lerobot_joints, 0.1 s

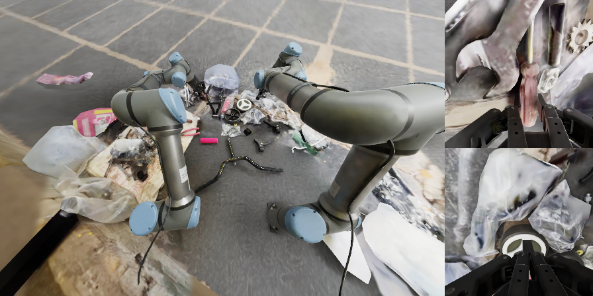R joints -78 -124 -81 -60 106 109, 715 -212 107, 4 29 -96, -99 11 0, 1. L joints -83 -143 -60 -68 67 -52, 822 173 22, 4 -40 -92, 85 -47 24, 26. Camera 67 -8 747, 40 3 -92, 3 -100 -2
{"right_j1.pos": -78.2, "right_j2.pos": -123.9, "right_j3.pos": -80.9, "right_j4.pos": -59.5, "right_j5.pos": 105.8, "right_j6.pos": 108.6, "right_grip.pos": 1, "left_j1.pos": -82.6, "left_j2.pos": -142.8, "left_j3.pos": -59.6, "left_j4.pos": -68.3, "left_j5.pos": 66.8, "left_j6.pos": -51.7, "left_grip.pos": 30}

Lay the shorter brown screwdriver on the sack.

{"right_j1.pos": -78.2, "right_j2.pos": -123.9, "right_j3.pos": -80.9, "right_j4.pos": -59.5, "right_j5.pos": 105.8, "right_j6.pos": 108.6, "right_grip.pos": 0, "left_j1.pos": -82.0, "left_j2.pos": -142.6, "left_j3.pos": -59.4, "left_j4.pos": -70.6, "left_j5.pos": 65.3, "left_j6.pos": -48.9, "left_grip.pos": 0}
